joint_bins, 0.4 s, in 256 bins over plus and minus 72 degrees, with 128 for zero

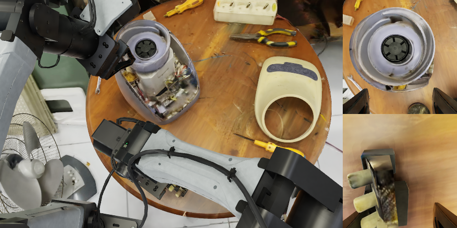R joints 69 111 76 -56 8 6, 149 84 28, 12 -7 -99, 88 -46 14, 60. L joints 2 79 82 -68 19 35, 313 184 237, 42 -31 -85, -60 -80 0, 61. Camera 13 -3 730, 35 13 -93, 16 -98 -8

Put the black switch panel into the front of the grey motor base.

127 125 128 127 127 129 52 128 128 128 128 128 128 156
